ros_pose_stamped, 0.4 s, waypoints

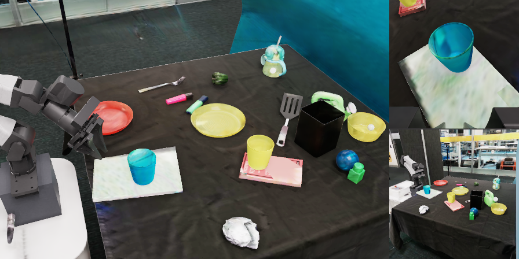R 218 -72 68, 64 -40 -66, -66 -72 -21, 25. Camera 175 -959 805, 27 74 -61, 94 -34 0
pose: {position: {x: 0.2176, y: -0.0721, z: 0.0679}, orientation: {x: 0.832, y: -0.370, z: 0.410, w: 0.058}}
gripper: {position: 0.0246}

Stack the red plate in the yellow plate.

pose: {position: {x: 0.1925, y: 0.0023, z: 0.0627}, orientation: {x: 0.889, y: -0.341, z: 0.255, w: -0.165}}
gripper: {position: 0.0235}
